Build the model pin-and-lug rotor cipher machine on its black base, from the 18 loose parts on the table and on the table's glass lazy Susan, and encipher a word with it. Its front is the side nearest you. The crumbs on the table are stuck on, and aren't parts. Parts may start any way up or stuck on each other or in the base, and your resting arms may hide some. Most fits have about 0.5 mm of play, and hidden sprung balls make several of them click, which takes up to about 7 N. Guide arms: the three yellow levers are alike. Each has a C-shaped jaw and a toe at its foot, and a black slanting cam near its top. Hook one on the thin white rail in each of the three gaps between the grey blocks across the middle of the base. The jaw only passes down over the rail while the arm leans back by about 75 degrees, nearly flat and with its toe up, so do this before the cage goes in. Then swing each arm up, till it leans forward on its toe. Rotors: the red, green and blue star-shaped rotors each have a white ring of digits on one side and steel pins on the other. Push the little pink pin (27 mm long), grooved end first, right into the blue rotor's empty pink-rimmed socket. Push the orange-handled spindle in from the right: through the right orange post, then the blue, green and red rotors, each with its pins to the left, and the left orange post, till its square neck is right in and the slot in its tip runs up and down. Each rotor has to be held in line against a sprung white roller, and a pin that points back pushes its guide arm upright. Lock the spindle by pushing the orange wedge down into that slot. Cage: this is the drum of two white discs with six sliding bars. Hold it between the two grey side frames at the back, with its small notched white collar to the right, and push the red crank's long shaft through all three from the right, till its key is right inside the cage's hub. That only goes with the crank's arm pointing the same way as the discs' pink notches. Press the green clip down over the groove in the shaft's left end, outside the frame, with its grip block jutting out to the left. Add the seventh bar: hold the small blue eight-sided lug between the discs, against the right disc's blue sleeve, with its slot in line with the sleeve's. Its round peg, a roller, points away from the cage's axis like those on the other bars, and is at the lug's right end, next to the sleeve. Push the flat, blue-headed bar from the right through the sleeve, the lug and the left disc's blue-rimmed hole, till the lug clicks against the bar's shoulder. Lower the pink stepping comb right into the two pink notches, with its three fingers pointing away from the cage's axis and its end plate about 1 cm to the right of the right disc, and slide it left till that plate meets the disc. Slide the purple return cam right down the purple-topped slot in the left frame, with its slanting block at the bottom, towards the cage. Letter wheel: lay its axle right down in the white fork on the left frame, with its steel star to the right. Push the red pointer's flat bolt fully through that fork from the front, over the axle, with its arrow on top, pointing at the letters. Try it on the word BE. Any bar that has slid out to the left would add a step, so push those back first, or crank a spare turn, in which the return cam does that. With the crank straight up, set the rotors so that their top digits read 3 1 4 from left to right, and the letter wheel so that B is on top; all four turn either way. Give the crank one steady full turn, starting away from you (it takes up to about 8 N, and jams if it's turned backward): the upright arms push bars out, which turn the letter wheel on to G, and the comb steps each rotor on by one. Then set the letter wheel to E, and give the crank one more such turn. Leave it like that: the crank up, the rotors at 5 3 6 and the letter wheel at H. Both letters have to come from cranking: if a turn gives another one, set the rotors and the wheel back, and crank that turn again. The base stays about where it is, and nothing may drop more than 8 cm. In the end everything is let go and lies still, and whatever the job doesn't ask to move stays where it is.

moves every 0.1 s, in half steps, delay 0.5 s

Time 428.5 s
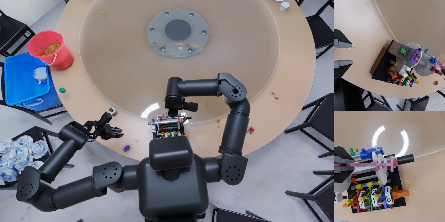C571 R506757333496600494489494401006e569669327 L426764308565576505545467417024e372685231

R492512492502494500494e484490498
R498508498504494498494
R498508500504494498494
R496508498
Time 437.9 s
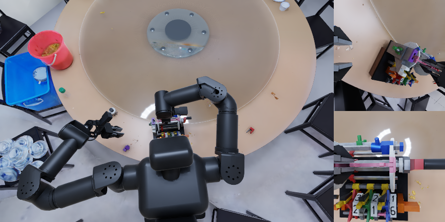C571 R496770329501600501509501400015e554672328 L427763311565575505541469414038e372686234

R504470502 L547502533512516486500
R508456502 L547500529514512484500
R514438500500502500500 L555498530515512480500
R510444502 L547500523512510484500
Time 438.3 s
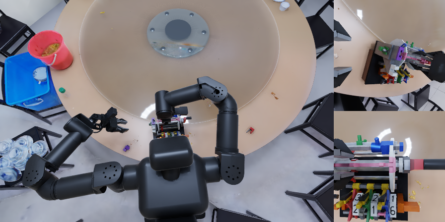C571 R496770329500600500509500400025e555672328 L436762320571571503526478406046e371690244

R532460499498506508500 L539502519510506484500
R556468494494510514500 L539500519511506480500
R566468496494512514500e605476477 L541502519511506478500
R568480492494512514500e605484471 L533502517509500478500
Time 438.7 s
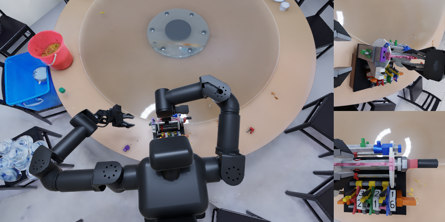C571 R497762329500600500508500400025e557667327 L447761327579561502513486402046e371694253

R576492494494514514500 L524504513509498478500
R576500490492514516500 L520506513509498480500
R546502493496508510500 L512508508506498488500
R546506491496510510500 L502510504506494488500
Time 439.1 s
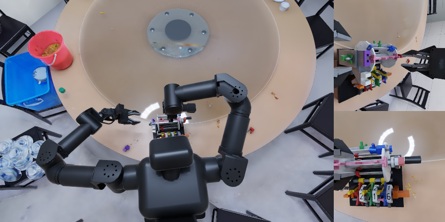C571 R504753328493600498503498400025e571663325 L456760332587549502506495400046e373698260

R562510490494512514500 L498510506507490482500
R574512488492514516500 L498516506505488480500
R546510489494508510500 L498514502504494488500
R546512489494510508500 L488520496502492490500
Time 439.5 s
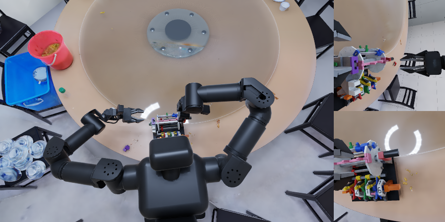C571 R517750327482598495495494400025e593664317 L461760335594535506506502400046e375703264

R560514490492512514500 L480522499506484486500
R572518488492514516500 L474534495504482484500
R544512489494510508500 L484526492500490490500
R544514487494510510500 L476532487500486494500
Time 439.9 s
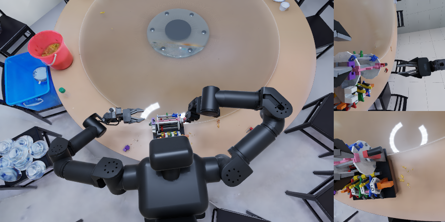C571 R529751326472596494489491401025e610670307 L461761337596523514513506401046e376707265

R560516488494510514500 L461536481502480492500
R572522484490516516500 L453554471500478490500
R542514489492510510500 L471536481498486494500
R540516489494510510500 L473538475496488498500
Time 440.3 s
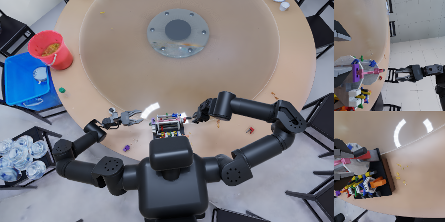C571 R540753325462592493483486403025e622677292 L458764337596512524523508403046e377711264

R554518490494510514500 L461538471498482498500
R566524486490514514500 L455552459496482498500
R546518491494512510500 L469538469496488498500
R546520491494512510500 L471536469496488500500
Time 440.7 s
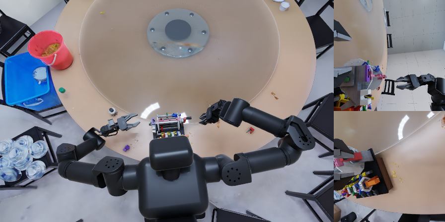C571 R551756323453588493477480405025e630684276 L450771334593506536536508407046e378715261

R556522488492512514500 L465538463496484500500
R566526488492514514500 L461548451494482500500
R546520491494510510500 L473534463496488500500
R518512493496506504500 L475534461494490502500
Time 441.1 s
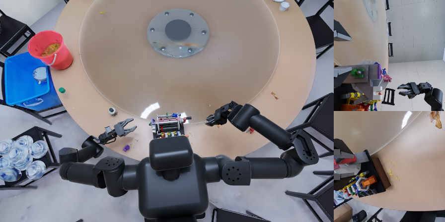C571 R561758322445583494473475407025e633689262 L443778328588504547546506412046e379718258

R504506496 L469536455494488502500e505516468
R500504496 L464542443492486502500e507518462
R500504496 L475528463496488502500
R500504496 L479528461496490502500
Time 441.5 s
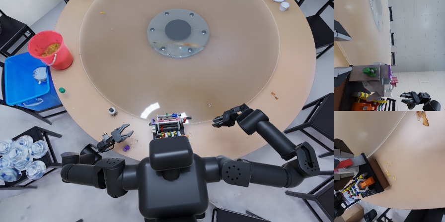C571 R572761321437578495469470410025e633692251 L436785322582505556556504417046e379721254

R500504498 L473530453496488502500
L468538439492488504500
L479526457492492504500
L481524455492492504500
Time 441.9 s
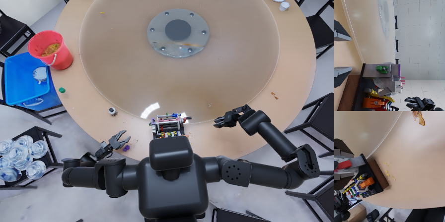C571 R573762321436577495469469410025e633693250 L430792313577508563563502423046e380724249

L474526447494488504500e507506462
L474532439492488504500e509510458
L481522455494490504500
L487518462494492504500
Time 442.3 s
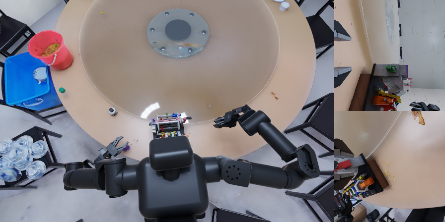C571 R573762320436577495468468411025e633693250 L424797304571512569570501428046e382726244

L489514468494492504500
L491514468494494504500
L489512474496496502500
L491510480498496502500e505502478
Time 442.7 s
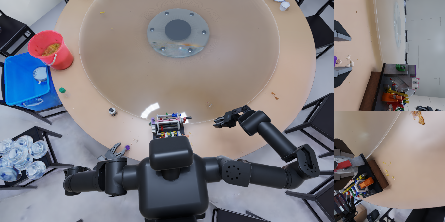C571 R573763320436577495468468411025e633693250 L419802294565517574575500434046e383727238

L497508482e503500476
L496506486498496502500
L496506490
L496504492498498500500
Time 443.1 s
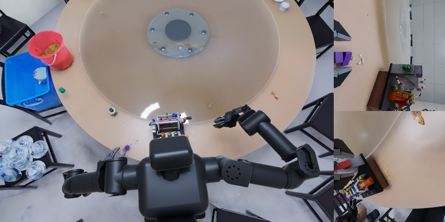C571 R573763320436577495468468411025e633693250 L417805287561522576578499438046e383727235

L498504492
L500504488498498502500
L498504488
L496502496
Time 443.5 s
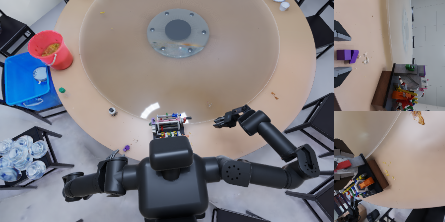C571 R573763320436577495468468411025e633693250 L416807284559523577580500439046e384728232

Le502498488
Le502498488
hold
hold
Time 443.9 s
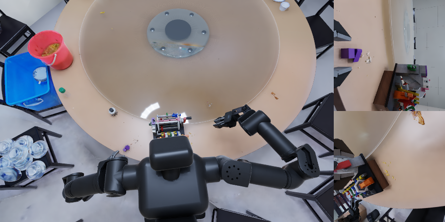C571 R573763320436577495468468411025e633693250 L416808282558525578580500440046e384728231

hold
hold
L508502512500498500500
L515504520
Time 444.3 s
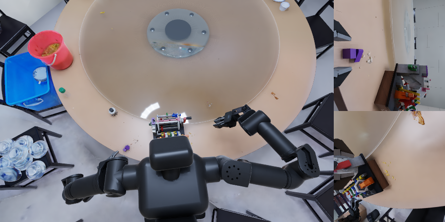C571 R573763320436577495468468411025e633693250 L415808282558525578580500440046e385728230

L513502522500498500500
L509502520
L506500516
L504500514
L504502514
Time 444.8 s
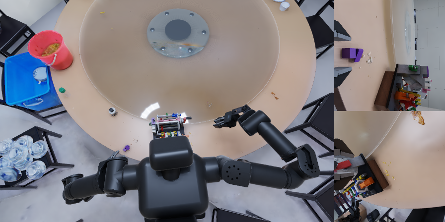C571 R573763320436577495468468411025e633693250 L417809283557525578581499441046e385728230

L506502512
L506500512e502498490
L504500510e502498488
L500500506
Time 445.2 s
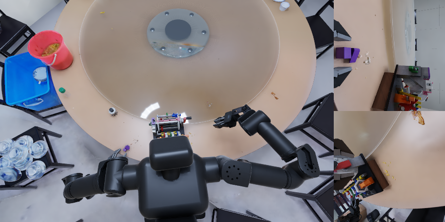C571 R573763320436577495468468411025e633693250 L419809286556525579581499442046e384727231

hold
hold
hold
L500500500500498500460
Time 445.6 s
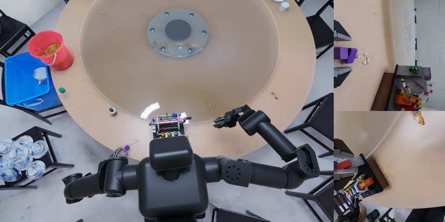C571 R573763320436577495468468411025e633693250 L420810288557525578581500442046e384728230

L500500500500498500460
L500500498500500500466
L500500500500500500479
L500500500500500500479
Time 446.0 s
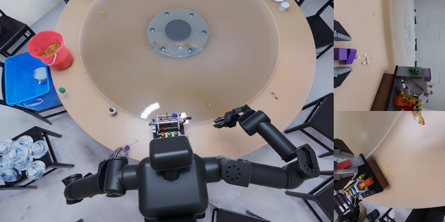C571 R573763320436577495468468411025e633693250 L420810289556525579581500442046e385728230

L500500500500500500479
hold
hold
hold
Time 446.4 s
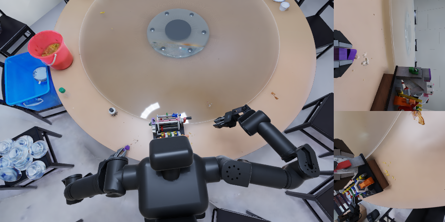C571 R573763320436577495468468411025e633693250 L420810289556525579582499442022e384727230

hold
L500480500
L500460500
L498430500
L500410500
L500396500
L502390498
L504388496
L504388496
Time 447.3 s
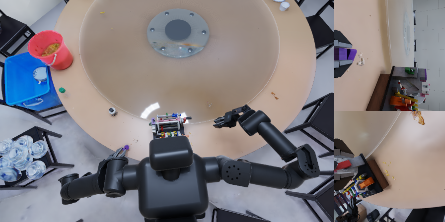C571 R573763320436577495468468411025e633693250 L420804289556525579582500443022e381721231

L504390496
L504390496
L502436496
L502482498
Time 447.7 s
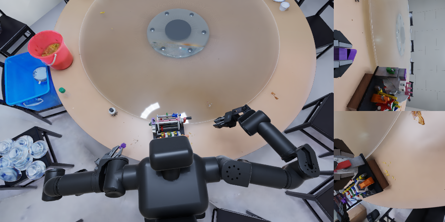C571 R573763320436577495468468411025e633693250 L420782289555525579582500443022e373701238

hold
hold
hold
hold
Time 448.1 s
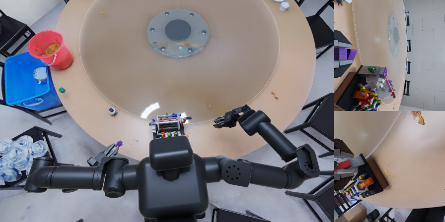C571 R573763320436577495468468411025e633693250 L420761289556525579582500442022e371681247

L498500502500500502490e500496502
L496504512502504508490e500492506
L493506526504508514490e502486510
L489506542507510520490e502482514
L486508554509512526490e505476520
L482506569511516530490e507472524
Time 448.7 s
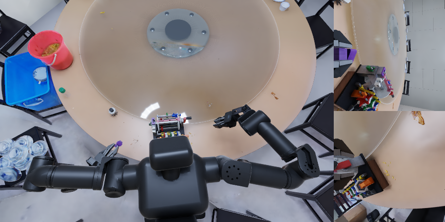C571 R573763320436577495468468411025e633693250 L420760289556525579582500442022e371679248

L478506583511518534490e509466528
L473502597511518540490e513460530
L469496609511518544490e517454534
L468486619509518544490e521450535
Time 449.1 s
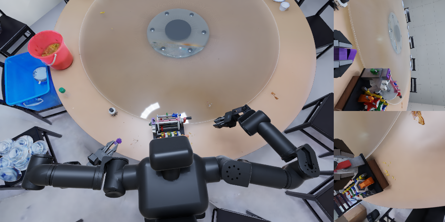C571 R573763320436577495468468411025e633693250 L418762295557530576578511438022e372675251

L468476629507516546490e525446537
L470462637507514548490e531442539
L478448641505514546490e537440539
L488434642503510544490e541440539
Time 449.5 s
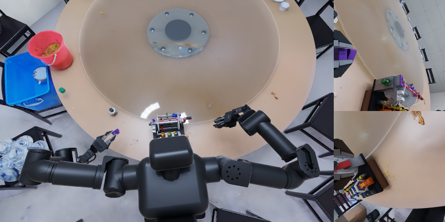C571 R573763320436577495468468411025e633693250 L413764312556541571563534430022e374668256

L498422640501506544490e549438537
L516410630497506540490e555438534
L536404617495504536490e559440532
L549398605495502534490e565442530
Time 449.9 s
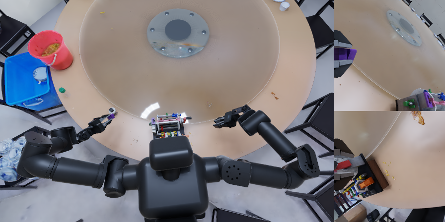C571 R573763320436577495468468411025e633693250 L405760338547558567540554426022e380656264

L571398584491500530490e571444528
L588402561489500526490e575446524
L603410539487500522490e577450520
L614422515483498519490e579456516
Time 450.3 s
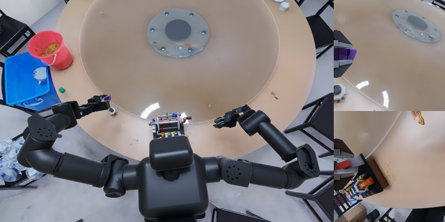C571 R573763320436577495468468411025e633693250 L404745365528572564519561423022e390644271

L624434490480498517490e578460512
L627446470478498515490e578464510
L629458448474498513490e578470506
L624468432472498513490e576474504
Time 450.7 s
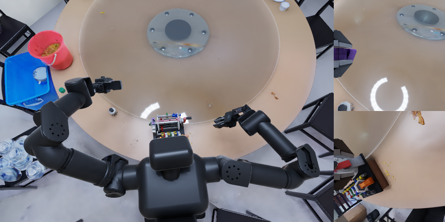C571 R573763320436577495468468411025e633693250 L417726379510582556508556417022e405633277

L618476420474498513490e574478500
L609484413474498511490e570484498
L597490405472498511490e564488496
L583494405474498511490e558490496
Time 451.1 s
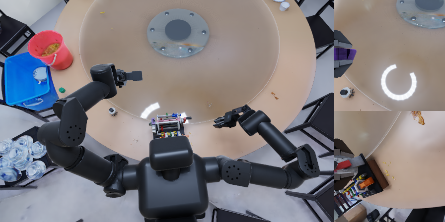C571 R573763320436577495468468411025e633693250 L440715375497591541506541409022e421625279

L573496408478498511490e552492494
L561498414480498511490e544496495
L550498424482500509490e538496495
L538500439484500506490e530498495
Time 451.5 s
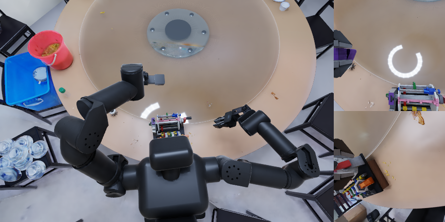C571 R573763320436577495468468411025e633693250 L462711357487597520507521403021e436620279

L525500455490498504490e520498495
L515498474494500502490e510500498
L508498490e504500498
L504500498
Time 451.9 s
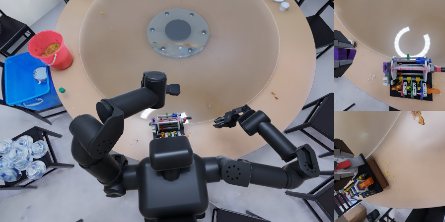C571 R573763320436577495468468411025e633693250 L475711338479598504509506401021e446619278

hold
hold
hold
hold
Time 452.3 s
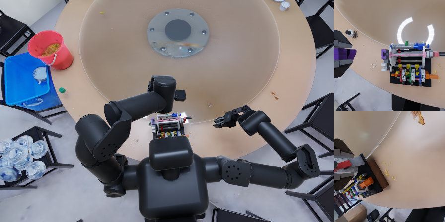C571 R573763320436577495468468411025e633693250 L479711330476597497509499400021e450619278

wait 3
L502530500
L500560500
L498570494
L498570494e484538563
L500572494e482544567
L502572492
L502570494
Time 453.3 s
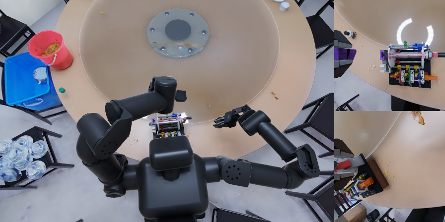C571 R573763320436577495468468411025e633693250 L480714330477597498509500400021e449620281

L498572496e492550554
L496570496e484556559
L502562492
L502550494
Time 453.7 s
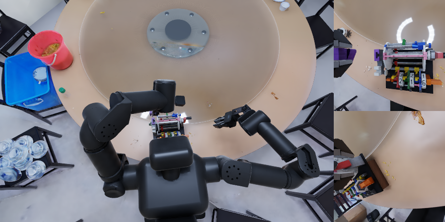C571 R573763320436577495468468411025e633693250 L480729330476597498509500400021e447628292

L498540498e487544534
L496532500e479546535
L502526496
L502520498
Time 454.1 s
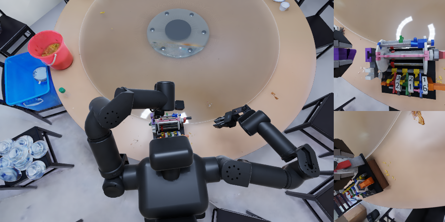C571 R573763320436577495468468411025e633693250 L480742330476597498509500400021e446637302

L500516500
L498516500e486528516
L496514500e485530518
L502514496
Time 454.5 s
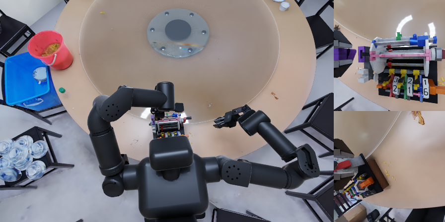C571 R573763320436577495468468411025e633693250 L479750330476597497509499400021e445644308

L500512498
L500510500
L498506500
L498504500e494510504
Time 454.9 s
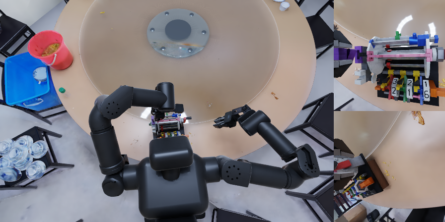C571 R573763320436577495468468411025e633693250 L479753330476597497509499400021e444648310

Le494510504
hold
hold
hold
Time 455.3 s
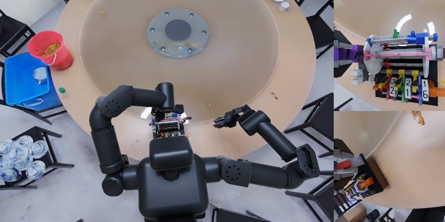C571 R573763320436577495468468411025e633693250 L480755330477597497509499400021e443650311

hold
hold
hold
L498506500
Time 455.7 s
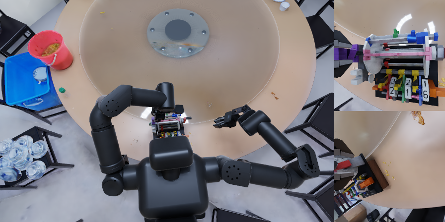C571 R573763320436577495468468411025e633693250 L480756329476597497509499400021e443652312

L500514500500498502490
L500512500
L500512498
L500512500
L500514498
L500512498e496518508
L498512498e494520508
L498512498
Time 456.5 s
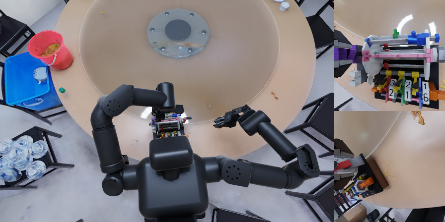C571 R573763320436577495468468411025e633693250 L480757330476597497510499400021e444653313

L498508498
L498504498
hold
hold
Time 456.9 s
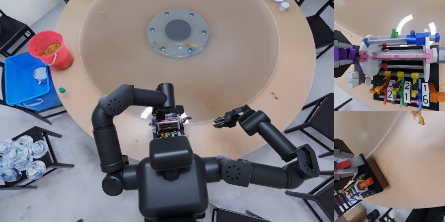C571 R573763320436577495468468411025e633693250 L480759330476597497509499400021e444655314

hold
hold
hold
hold
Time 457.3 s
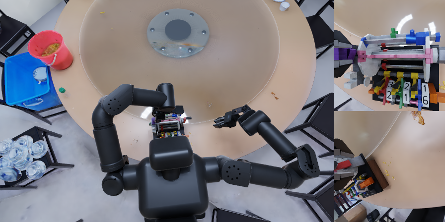C571 R573763320436577495468468411025e633693250 L480761330476597497510499400021e443656314

L498510498
L496518498
L496518498
L496514500
L496512500
L496512500
L496512500
L496514500e498522508
L496510500e496522508
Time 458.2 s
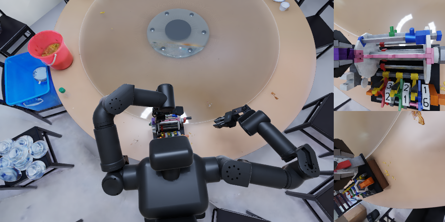C571 R573763320436577495468468411025e633693250 L480763330476597497510499400021e444658315

L496510500
L496510500
L494508500
L494508500
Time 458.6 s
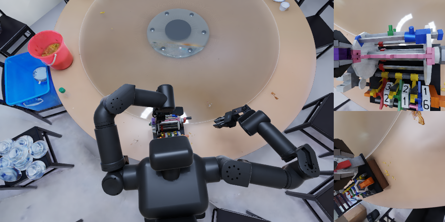C571 R573763320436577495468468411025e633693250 L480765330476597497510499400021e444659316

L494508500
L494508500
L494506500
L494506500
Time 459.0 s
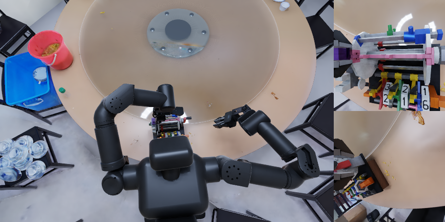C571 R573763320436577495468468411025e633693250 L480766330476597497510499400022e443661316

L494508500
L494508500
L494506500
L494506500
L494508500
R482488495494502510529 L496504500502500502520
R466478491489504522529 L498500502502500502520
R458468495485506530519 L500498500500500502517
R454462499485508532505 L504496502500500500505
R458456505485510532500 L510478502
R460452509485510534500 L514460504
R466448517487512534500 L515442526506500494500
R471448521487514532500 L507432544508496488500
